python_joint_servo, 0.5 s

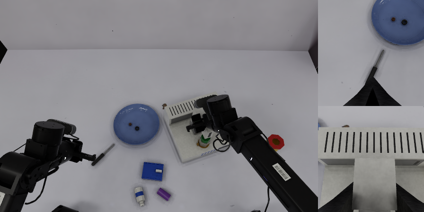R joints 25 81 70 -39 3 4, 349 -147 159, 60 23 -76, 35 -93 0, 40. L joints -16 54 71 -72 -1 -1, 209 248 221, 56 -14 -82, -25 -97 0, 2. Camera -45 -5 877, 52 2 -85, 2 -100 -1
right.servo_j([0.438, 1.412, 1.227, -0.687, 0.061, 0.066])
right.gripper.move(0.040)
left.servo_j([-0.276, 0.940, 1.237, -1.257, -0.017, -0.013])
left.gripper.move(0.002)

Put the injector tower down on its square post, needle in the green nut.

right.servo_j([0.438, 1.406, 1.214, -0.674, 0.061, 0.066])
right.gripper.move(0.066)
left.gripper.move(0.001)
